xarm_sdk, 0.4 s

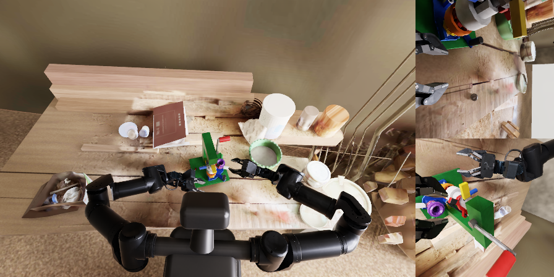R 419 -137 254, 45 74 -49, 88 -27 40, 37. L 358 19 84, 1 -82 -57, -100 0 -1, 49. Camera -110 -7 1276, 56 0 -83, 4 -100 2
right.set_servo_cartesian([418.8, -136.8, 254.1, 141.2, -50.7, 104.9])
right.set_gripper_position(295)
left.set_servo_cartesian([357.9, 18.7, 84.1, -178.7, -54.9, -91.0])
left.set_gripper_position(388)

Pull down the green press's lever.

right.set_servo_cartesian([423.9, -137.5, 310.5, 136.3, -44.7, 115.1])
right.set_gripper_position(287)
left.set_servo_cartesian([311.9, -17.7, 69.7, -179.6, -56.9, -90.0])
left.set_gripper_position(393)
